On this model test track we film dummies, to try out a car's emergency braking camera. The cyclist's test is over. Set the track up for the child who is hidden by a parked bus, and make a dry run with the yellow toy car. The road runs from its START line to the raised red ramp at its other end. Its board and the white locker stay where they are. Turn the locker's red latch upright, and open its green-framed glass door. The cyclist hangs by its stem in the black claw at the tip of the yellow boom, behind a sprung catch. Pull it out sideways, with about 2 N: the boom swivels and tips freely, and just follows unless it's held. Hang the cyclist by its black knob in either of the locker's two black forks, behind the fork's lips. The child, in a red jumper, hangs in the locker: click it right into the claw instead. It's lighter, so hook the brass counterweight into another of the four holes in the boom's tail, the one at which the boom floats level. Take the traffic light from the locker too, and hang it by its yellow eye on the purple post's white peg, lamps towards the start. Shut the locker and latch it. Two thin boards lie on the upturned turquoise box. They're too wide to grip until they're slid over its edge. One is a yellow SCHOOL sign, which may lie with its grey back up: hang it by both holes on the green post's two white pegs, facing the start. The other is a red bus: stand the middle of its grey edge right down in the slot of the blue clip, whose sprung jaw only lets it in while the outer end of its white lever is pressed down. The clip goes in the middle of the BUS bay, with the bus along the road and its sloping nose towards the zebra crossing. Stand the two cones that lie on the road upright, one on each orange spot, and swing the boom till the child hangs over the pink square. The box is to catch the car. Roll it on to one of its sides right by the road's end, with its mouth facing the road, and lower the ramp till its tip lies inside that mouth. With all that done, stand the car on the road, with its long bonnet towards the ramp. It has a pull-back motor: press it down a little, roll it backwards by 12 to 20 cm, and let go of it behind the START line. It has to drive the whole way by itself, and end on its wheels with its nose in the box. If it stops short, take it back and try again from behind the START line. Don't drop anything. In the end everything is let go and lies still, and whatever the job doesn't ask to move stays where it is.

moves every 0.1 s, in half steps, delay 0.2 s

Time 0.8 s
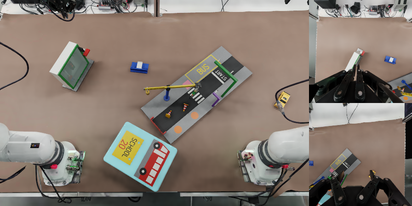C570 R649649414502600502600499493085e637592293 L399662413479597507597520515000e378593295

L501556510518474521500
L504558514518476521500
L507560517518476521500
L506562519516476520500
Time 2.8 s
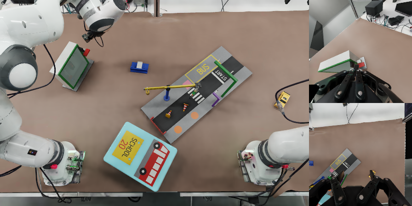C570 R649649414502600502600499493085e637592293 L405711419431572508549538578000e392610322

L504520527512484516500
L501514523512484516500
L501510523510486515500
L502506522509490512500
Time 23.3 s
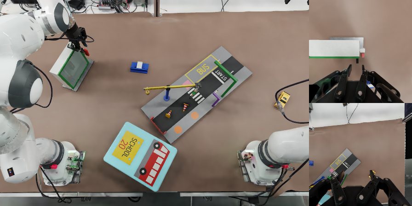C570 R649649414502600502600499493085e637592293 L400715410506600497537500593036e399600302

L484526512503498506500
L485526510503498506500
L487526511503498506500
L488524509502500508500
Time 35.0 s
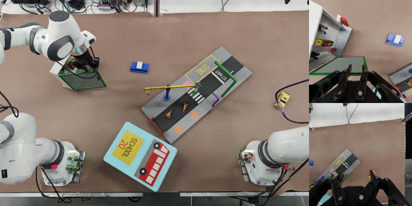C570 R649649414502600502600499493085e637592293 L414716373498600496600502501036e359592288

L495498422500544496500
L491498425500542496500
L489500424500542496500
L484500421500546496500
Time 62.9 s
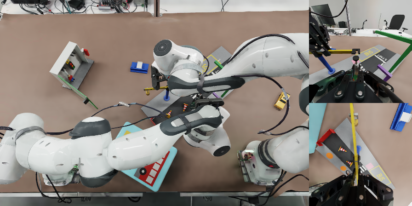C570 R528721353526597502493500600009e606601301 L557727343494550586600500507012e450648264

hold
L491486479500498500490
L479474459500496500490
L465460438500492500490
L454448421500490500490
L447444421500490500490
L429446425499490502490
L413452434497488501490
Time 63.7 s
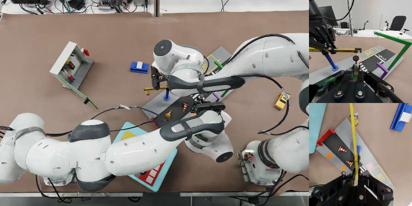C570 R528721353526597502493500600009e606601301 L556722334491549587599499511012e449646260

L422466455496490503490
L409472462495490502490
L398474465495490502490
L411482472495492502490
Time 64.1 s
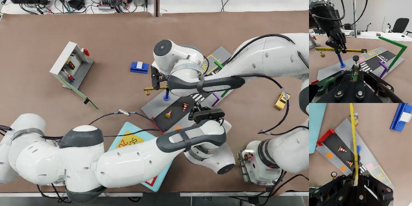C570 R528721353526597502493500600009e606601301 L549716326487548587599499515012e445639255

L399482477495492502490
L389484483497492501490
L398488486497494501490
L390488488497494501490
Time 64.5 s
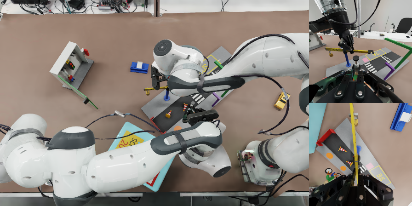C570 R528721353526597502493500600009e606601301 L539713324483549585598499520012e441631253

L385488490497496501490
L395488493497498501490
L390488493499498502490
L387486493499498502490e428418498
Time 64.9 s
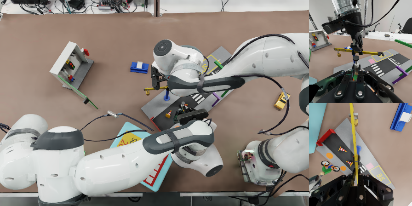C570 R528721353526597502493500600009e606601301 L527713324477550584596500526012e436624251

L380486494500498500490
L376488494500500500490
L394490490498502499490
L393492492496502498490
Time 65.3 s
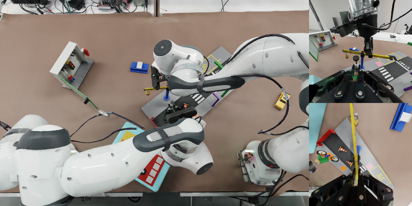C570 R528721353526597502493500600009e606601301 L514711325472549583595500532012e430617251

L390492493496502498490
L411494492
L405494494496502500490
L399494497498502499490
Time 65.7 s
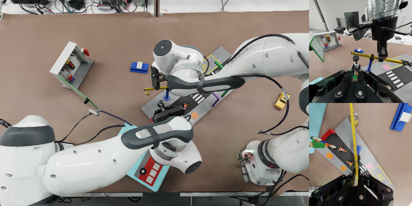C570 R528721353526597502493500600009e606601301 L502711325469549582593500536012e424610252

L412494498
L403492502498502499490
L395492504497502501490
L404492505
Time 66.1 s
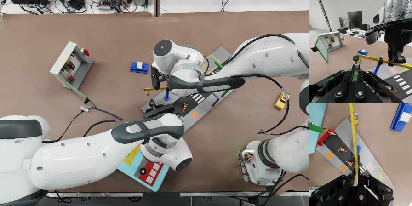C570 R528721353526597502493500600009e606601301 L492710327466549580592500539012e418605254

L400492512496502500490
L397492517496500498490
L394490527496500498490
L395492534496500498490
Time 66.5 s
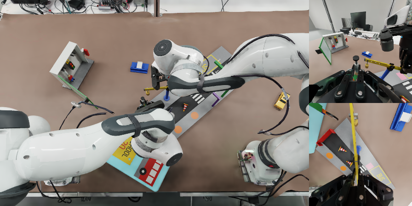C570 R528721353526597502493500600009e606601301 L480709331463549579590500543012e413601258

L411496525
L414498528496502498490
L416498534496502498490
L432500524
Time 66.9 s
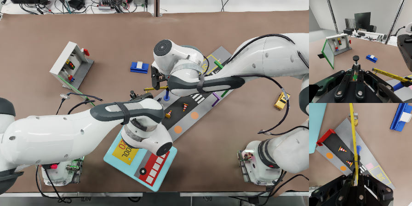C570 R528721353526597502493500600009e606601301 L469708338459548577588500547012e407597264

L431502531495504497490
L430502537495502497490
L441502529495504497490
L435504535495502497490
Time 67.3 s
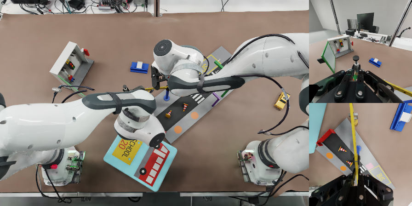C570 R528721353526597502493500600009e606601301 L460707345456547576586500550012e403595268

L433504539495504497490
L425506546496502495490
L421508548494502494490
L433510534492504493490
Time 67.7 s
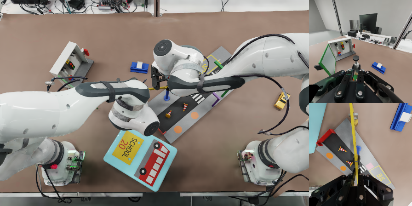C570 R528721353526597502493500600009e606601301 L452705354452546575584500554012e399594273

L436512534492504493490
L440512535492504493490
L450514525492506493490
L447518530492506493490
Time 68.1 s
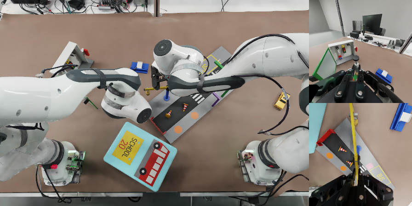C570 R528721353526597502493500600009e606601301 L442704364448546572581500558012e394592278

L443522533492506493490
L457524520492508493490
L453530524490506493490
L451532528490506493490
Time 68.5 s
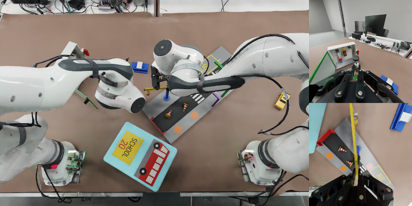C570 R528721353526597502493500600009e606601301 L433704372445546570579500562012e391592281

L460532519492508493490
L454536523491508495490
L450542525491506495490
L443550530491506495490
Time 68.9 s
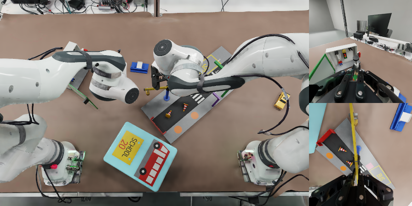C570 R528721353526597502493500600009e606601301 L425705379443546568576499565012e390592284

L438558535493504496490
L450554525494506499490
L450558525497506501490
L452562526498506504490
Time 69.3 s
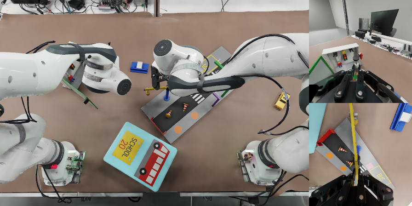C570 R528721353526597502493500600009e606601301 L415709386442550564573498568012e390592285

L455562524498506504490
L447568526500504504490
L444570528500502504490
L456560522
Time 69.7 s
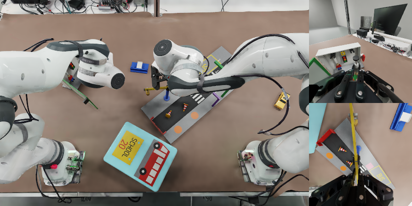C570 R528721353526597502493500600009e606601301 L407715392440551562572499570012e397594285

L459556521500504504490
L469552520499504502490
L475550516
L480548512497504501490
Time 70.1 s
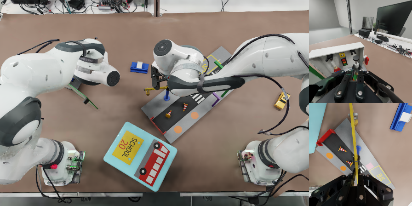C570 R528721353526597502493500600009e606601301 L399721397438550561569499572012e407598286

L489542503497506501490e539524508
L494540499497506501490
L496538495496506500490
L494538494496504500490
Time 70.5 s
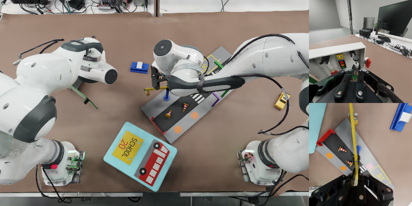C570 R528721353526597502493500600009e606601301 L395724401437549560568499573012e413602287

L492538493496504498490
L492538493495504497490
L493538492495504497490
L494538490495504497490
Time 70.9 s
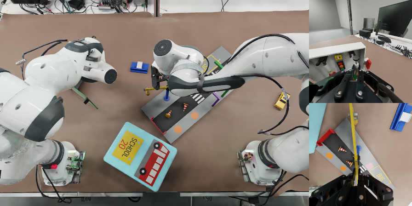C570 R528721353526597502493500600009e606601301 L393725402436548560568499573012e416604288

L498534487495504497490e516512504
L503532486495506497490e513510500
L505530482494506499490
L505528482494504499490
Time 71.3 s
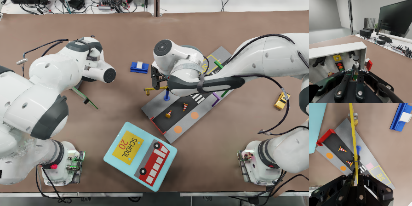C570 R528721353526597502493500600009e606601301 L392726403436548560568499573012e417605289

L504526480495504497490
L504526480495504497490
L503524479495504497490
L497518480
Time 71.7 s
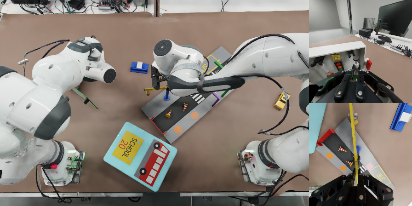C570 R528721353526597502493500600009e606601301 L393727404437549560569499573012e419606289

L497512485
L499506490
L500500496
hold
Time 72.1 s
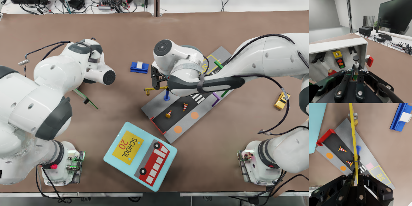C570 R528721353526597502493500600009e606601301 L392730401437550560569500572012e419606289

L502496501
L503496499
hold
hold
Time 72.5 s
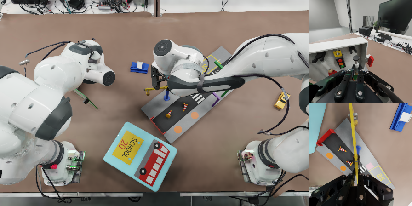C570 R528721353526597502493500600009e606601301 L392730401438550560570500572012e419606289

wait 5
L485498508
L469500515
L460502519498498499490
L452506522
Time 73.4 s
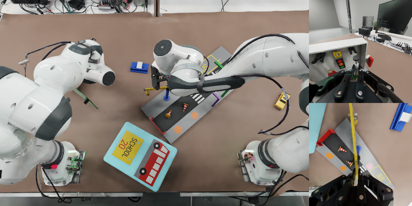C570 R528721353526597502493500600009e606601301 L391729402438549561570500571012e419606289

L457508520
L464510519e519518515
L473510517e524522511
L475508516
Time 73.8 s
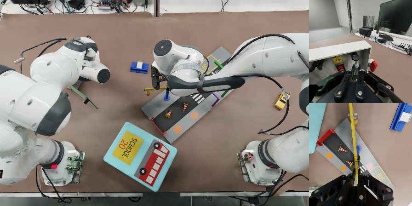C570 R528721353526597502493500600009e606601301 L385729404438551560569500572012e418606291

L475508516
L474508518
L472510519
L468508521502498505490
